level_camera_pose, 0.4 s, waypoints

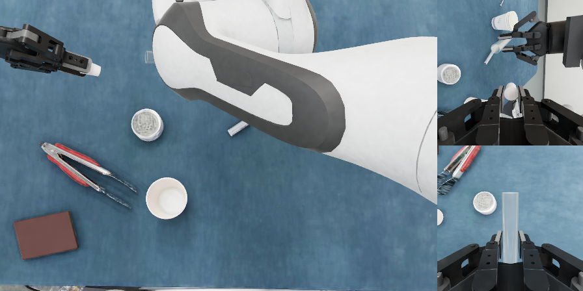R -70 686 284, -35 93 -3, -9 0 100, 20. L -218 586 232, 84 53 -12, 52 -85 -7, 19. Camera 866, -2 98 19, 100 2 0
R483672321465593497491500600020 L445647308584553488552415493019

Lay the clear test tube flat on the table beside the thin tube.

R484668309455589502504499600000 L449648308584553488553415493000
